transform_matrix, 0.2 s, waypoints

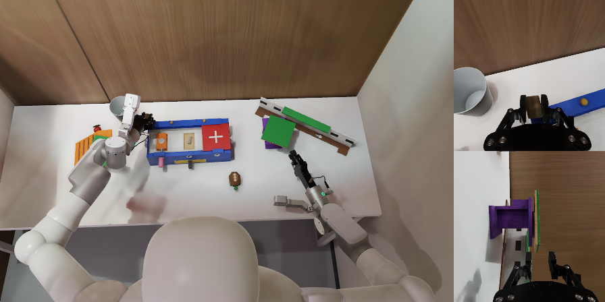R 515 -290 91, 93 37 0, 0 0 100, 24. L 668 228 129, 82 -20 -54, -24 -97 -1, 20. Camera 1 -25 1228, 43 -2 -90, -3 -100 1
right matrix: -0.369 0.003 0.930 0.515 0.930 0.005 0.369 -0.290 -0.003 1.000 -0.005 0.091; gripper: 0.024
left matrix: 0.518 -0.243 0.820 0.668 -0.138 -0.970 -0.200 0.228 0.844 -0.010 -0.536 0.129; gripper: 0.020

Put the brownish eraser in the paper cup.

right matrix: -0.368 0.005 0.930 0.515 0.930 0.005 0.368 -0.290 -0.003 1.000 -0.006 0.091; gripper: 0.023
left matrix: 0.539 -0.132 0.832 0.702 -0.071 -0.991 -0.111 0.277 0.840 0.000 -0.543 0.134; gripper: 0.009
